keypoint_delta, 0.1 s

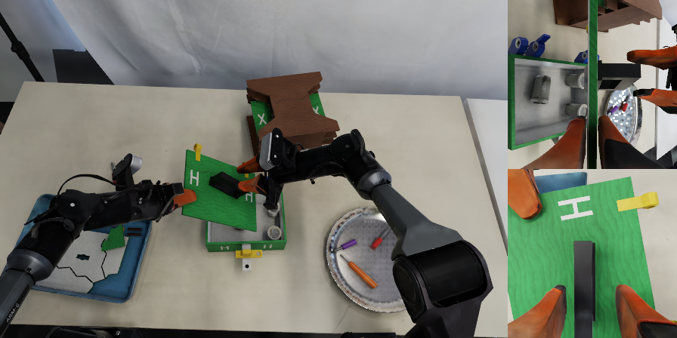R -6 658 323, -86 51 4, 12 13 98, 37. L -119 648 273, 71 59 39, 64 -77 1, 6. Camera 878, 2 89 46, 100 -2 0

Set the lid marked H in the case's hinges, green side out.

R498500494500500495500499504 L500500500496505500503496500
